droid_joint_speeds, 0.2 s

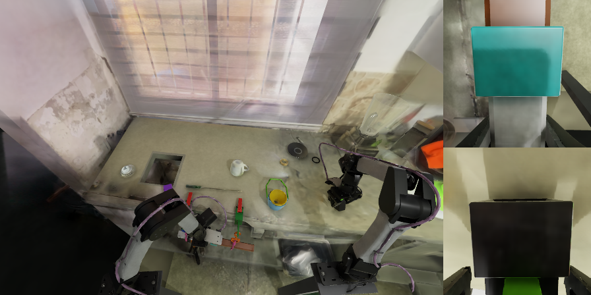R joints -16 110 68 -62 6 -25, 263 -488 39, -25 -5 -97, 18 -98 0, 63. L joints -52 129 47 1 5 50, 183 136 -128, 3 -17 -98, -98 20 -6, 30. Camera -79 64 875, 64 -3 -77, -4 -100 0

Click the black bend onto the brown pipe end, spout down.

[0.00, 0.00, 0.00, 0.00, 0.00, 0.00, 0.31, 0.00, 0.00, 0.00, 0.00, 0.00, 0.00, 0.79]
